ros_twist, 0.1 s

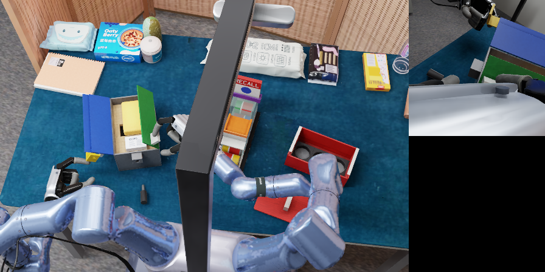R 334 180 161, -38 81 -45, 81 52 25, 46, tips -23 73 135, -29 137 135, -29 83 76, -47 87 73, -63 88 64. L 226 373 132, 51 -84 19, 86 49 -13, 48, tips 33 76 136, 38 142 134, 36 85 76, 53 87 71, 71 91 66. Camera -339 -48 1463, 48 7 -87, 15 -99 0

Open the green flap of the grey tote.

right_twist: {linear: {x: 0.012, y: -0.050, z: -0.001}, angular: {x: 0.41, y: 0.52, z: -0.16}}
right_gripper: {position: 0.053}
right_thumb: {thumb_x: 0.000, thumb_y: 0.000, thumb_z: 0.000}
right_index: {index_x: 0.000, index_y: 0.000, index_z: 0.000}
right_middle: {middle_x: 0.000, middle_y: 0.000, middle_z: 0.000}
right_ring: {ring_x: 0.000, ring_y: 0.000, ring_z: 0.000}
right_little: {little_x: 0.000, little_y: 0.000, little_z: 0.000}
left_twist: {linear: {x: 0.000, y: 0.000, z: 0.000}, angular: {x: 0.00, y: 0.00, z: 0.00}}
left_gripper: {position: 0.054}
left_thumb: {thumb_x: 0.000, thumb_y: 0.000, thumb_z: 0.000}
left_index: {index_x: 0.000, index_y: 0.000, index_z: 0.000}
left_middle: {middle_x: 0.000, middle_y: 0.000, middle_z: 0.000}
left_ring: {ring_x: 0.000, ring_y: 0.000, ring_z: 0.000}
left_little: {little_x: 0.000, little_y: 0.000, little_z: 0.000}
